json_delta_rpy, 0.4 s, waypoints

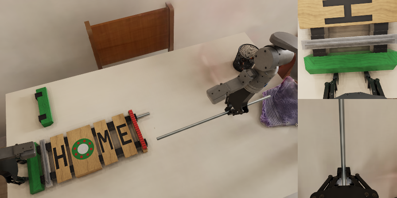R 386 -361 126, 0 18 -98, 100 5 1, 9. L 456 353 18, 4 -25 -97, -100 -3 -3, 55. Camera 121 20 811, 50 -18 -85, -33 -94 0

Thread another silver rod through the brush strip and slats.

{"right": {"position": {"x": 18.3, "y": 3.6, "z": -24.3}, "rotation": {"roll": -0.4, "pitch": -0.1, "yaw": 0.0}, "grip": 0.00}, "left": {"position": {"x": 0.0, "y": 0.3, "z": 0.0}, "rotation": {"roll": -0.1, "pitch": 0.0, "yaw": -0.1}, "grip": 0.77}}
